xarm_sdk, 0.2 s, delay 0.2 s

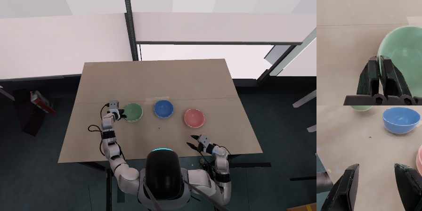R 207 -165 121, 54 74 -41, 79 -61 -5, 42. L 423 233 79, 68 -29 -67, -17 -95 25, 4. Camera -31 33 975, 47 -3 -88, -4 -100 1
right.set_servo_cartesian([207.1, -164.8, 120.6, -173.6, -65.6, 46.7])
right.set_gripper_position(433)
left.set_servo_cartesian([422.9, 232.8, 79.1, 159.8, -44.5, 4.7])
left.set_gripper_position(43)

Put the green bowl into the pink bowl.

right.set_servo_cartesian([207.3, -164.8, 120.7, -173.5, -65.5, 46.6])
right.set_gripper_position(420)
left.set_servo_cartesian([437.6, 166.4, 123.5, 159.3, -46.9, 2.1])
left.set_gripper_position(0)
